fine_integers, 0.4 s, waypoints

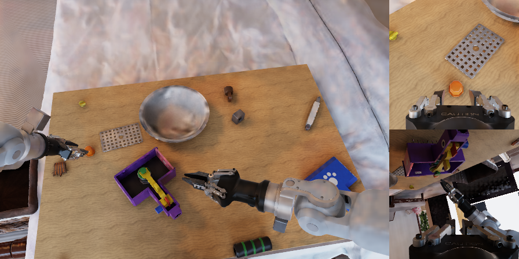R 378 12 296, 33 91 -23, -88 39 26, 13. L 543 346 133, 42 -26 -87, -53 -85 0, 42. Camera 86 -6 977, 53 0 -85, 0 -100 0
37768,1157,29635,-8842,17262,10367,1286,54280,34564,13276,27928,-8029,7431,4222

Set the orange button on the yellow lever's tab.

37754,1154,29617,-8846,17255,10383,1373,55861,33731,9721,28015,-8015,7312,3836
